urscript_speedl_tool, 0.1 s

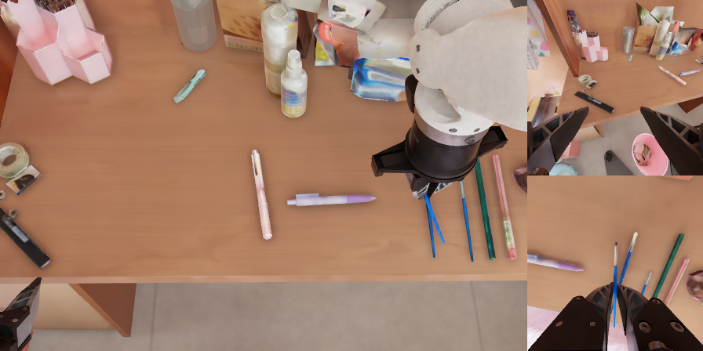R 171 667 326, 1 100 -4, 97 0 23, 4. L -304 604 202, 21 59 78, 96 1 -27, 80. Camera 703, -3 88 47, 100 4 0

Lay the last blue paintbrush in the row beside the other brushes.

speedl(in_tool([-0.024, 0.057, 0.006, 0.04, -0.05, 0.33]), a=5) # right
rq_move(254) # right
speedl(in_tool([0.000, 0.000, 0.000, 0.00, 0.00, 0.00]), a=5) # left
rq_move(0) # left
